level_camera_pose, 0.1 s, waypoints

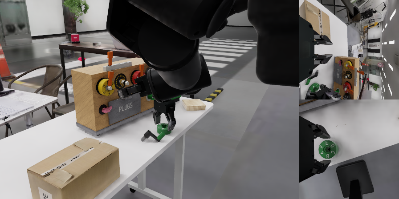R 62 471 980, 0 100 0, 63 0 -78, 76. L -68 226 706, -73 42 54, 59 0 81, 34. Camera 500, 0 33 94, 100 0 0
R516618495500600500563500422076 L483556426427542554559500581034

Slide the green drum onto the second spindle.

R515621495500600500563500422077 L483557426427542554559500581035
